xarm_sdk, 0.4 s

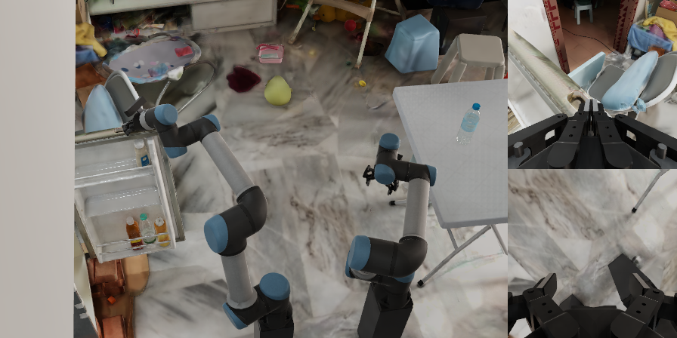R 325 -247 762, 0 -1 -100, -66 -75 0, 85. L 584 729 1041, 51 58 -63, 75 -66 0, 1. Camera -1178 539 2800, 64 -11 -76, -17 -98 0
right.set_servo_cartesian([325.3, -247.5, 762.1, 179.9, -0.3, -41.3])
right.set_gripper_position(849)
left.set_servo_cartesian([584.2, 729.1, 1040.7, 179.7, -50.6, 48.6])
left.set_gripper_position(12)

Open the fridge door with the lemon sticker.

right.set_servo_cartesian([325.3, -247.5, 762.0, 179.9, -0.3, -41.3])
left.set_servo_cartesian([622.8, 729.8, 1034.6, 179.8, -49.8, 45.3])
left.set_gripper_position(0)
